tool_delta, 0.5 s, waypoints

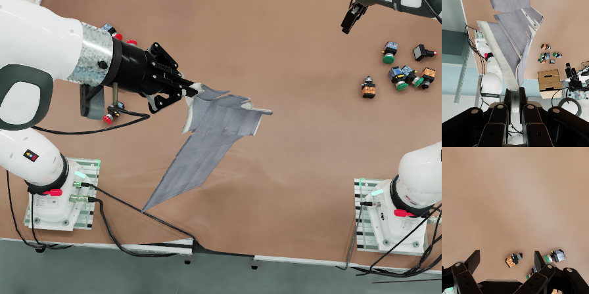R 410 962 762, 1 100 -1, 63 0 78, 89. L -51 632 350, 73 68 9, -12 0 99, 11. Camera 1217, 1 94 35, 100 -1 0

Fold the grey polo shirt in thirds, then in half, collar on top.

R500500500500500500500 L507505540500500500489
